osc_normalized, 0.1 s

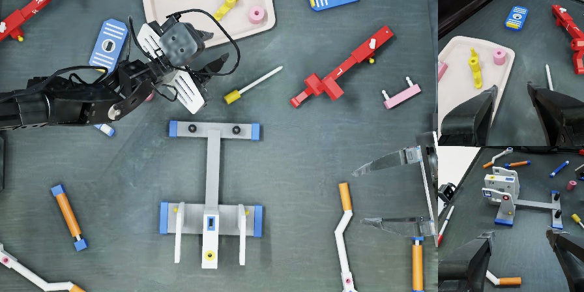R -45 -211 186, -16 91 -38, 99 17 -1, 59. L 192 0 79, 48 -72 -50, -81 -58 6, 35. Camera 3 6 871, 3 -2 -100, 0 -100 2

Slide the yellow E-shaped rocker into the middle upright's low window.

[0.000, 0.000, 0.000, 0.000, 0.000, 0.000, -1.00, 0.038, 0.005, -0.028, 0.010, -0.002, 0.027, -0.16]
